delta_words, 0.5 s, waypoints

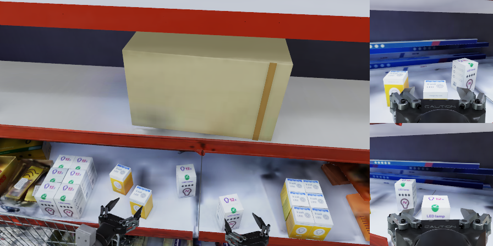R 184 784 496, -22 26 94, 97 0 22, 93. L -164 782 541, 34 26 90, 94 0 -35, 85. Camera 913, 1 63 77, 100 -2 0

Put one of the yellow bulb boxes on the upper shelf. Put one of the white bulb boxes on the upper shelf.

R left 11 down 42 away 49 tipaway 8 tipleft 1 close 6 L right 18 down 48 away 47 tipaway 8 tipright 3 close 7
